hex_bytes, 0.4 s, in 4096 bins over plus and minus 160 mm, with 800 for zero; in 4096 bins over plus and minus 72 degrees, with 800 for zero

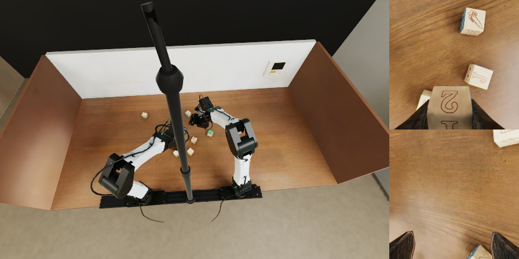R -6 898 581, -51 83 23, 86 51 8, 61. L -83 887 431, 24 91 34, 92 -11 -36, 31. Camera 995, 0 86 52, 100 0 0

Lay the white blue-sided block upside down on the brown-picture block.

A3F8D68F866197C69361969F75B7F37FE5C8961CDD
